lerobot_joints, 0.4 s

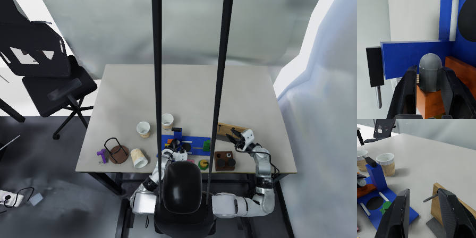R joints -11 -60 -18 -7 53 30 44, 328 -210 193, 73 66 -18, 67 -74 -1, 26. L joints -17 21 -31 -22 69 26 -42, 335 44 68, 86 -29 -41, -43 2 -90, 22. Camera -117 3 1061, 51 3 -86, 3 -100 -2
{"right_j1.pos": -10.8, "right_j2.pos": -59.7, "right_j3.pos": -18.0, "right_j4.pos": -6.7, "right_j5.pos": 52.9, "right_j6.pos": 30.2, "right_j7.pos": 43.6, "right_grip.pos": 32, "left_j1.pos": -17.1, "left_j2.pos": 21.3, "left_j3.pos": -31.3, "left_j4.pos": -21.6, "left_j5.pos": 68.8, "left_j6.pos": 25.9, "left_j7.pos": -42.0, "left_grip.pos": 27}

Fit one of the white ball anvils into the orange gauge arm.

{"right_j1.pos": -19.3, "right_j2.pos": -66.6, "right_j3.pos": -12.0, "right_j4.pos": -1.9, "right_j5.pos": 51.9, "right_j6.pos": 35.0, "right_j7.pos": 46.6, "right_grip.pos": 34, "left_j1.pos": -16.9, "left_j2.pos": 21.4, "left_j3.pos": -31.3, "left_j4.pos": -22.2, "left_j5.pos": 69.1, "left_j6.pos": 26.0, "left_j7.pos": -42.2, "left_grip.pos": 44}
